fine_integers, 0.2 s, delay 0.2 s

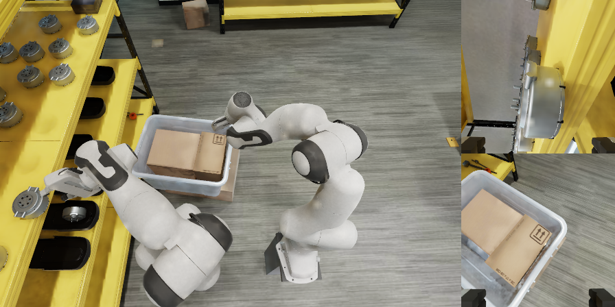R 537 22 241, 31 14 -94, 43 -90 0, 76. L 129 617 443, -46 87 -15, 17 -8 -98, 78. Camera -196 50 1261, 49 -2 -87, -5 -100 -1
53710,2198,24097,-29498,-6630,-5138,7643,12921,61692,44306,-16557,-5095,2748,7800

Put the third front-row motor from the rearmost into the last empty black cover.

53725,2206,24102,-29495,-6630,-5135,7800,12588,61853,43592,-15464,-3103,3214,7800
